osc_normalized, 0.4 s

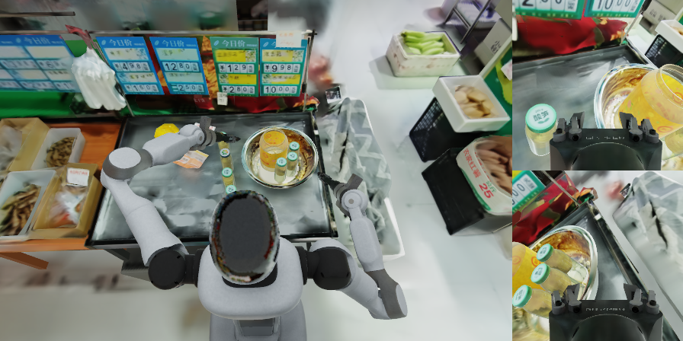R 485 -347 167, 76 15 -64, -27 -82 -51, 69. L 699 80 218, 49 -55 -67, -52 -81 28, 57. Camera -177 -28 1324, 52 0 -85, -3 -100 -2

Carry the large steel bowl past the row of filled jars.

[0.246, 0.110, 0.121, 0.225, 0.088, -0.230, -0.34, 0.460, -0.385, -0.151, -0.103, 0.012, -0.056, -0.09]
